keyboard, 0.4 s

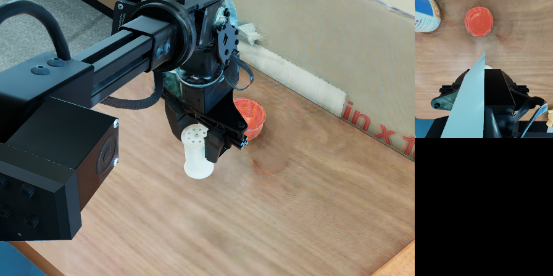R -6 514 402, 2 100 5, 77 2 -64, 28. Camera 596, 0 79 61, 100 0 0

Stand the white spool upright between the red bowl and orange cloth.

> d47 w4 x12
